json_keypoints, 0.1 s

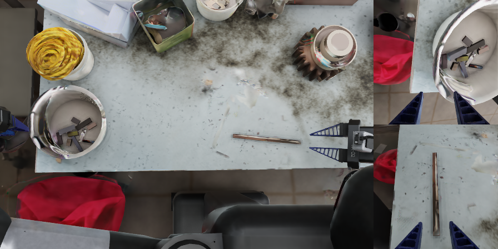R 207 -157 71, 9 84 -54, 99 -10 0, 34. L 231 584 127, 0 -28 -96, 20 -94 27, 40. Camera 154 206 841, 13 -3 -99, 0 -100 3
{"right": {"points": [196.3, -257.0, 136.0, 180.1, -153.9, 71.0, 233.7, -159.4, 71.2]}, "left": {"points": [231.5, 617.8, 242.7, 237.1, 556.1, 135.6, 225.1, 612.3, 119.3]}}

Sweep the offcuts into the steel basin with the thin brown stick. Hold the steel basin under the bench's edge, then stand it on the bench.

{"right": {"points": [196.3, -257.1, 135.9, 179.9, -153.9, 70.9, 234.1, -159.4, 71.2]}, "left": {"points": [233.9, 618.4, 273.5, 240.7, 556.8, 166.5, 228.9, 613.0, 150.1]}}
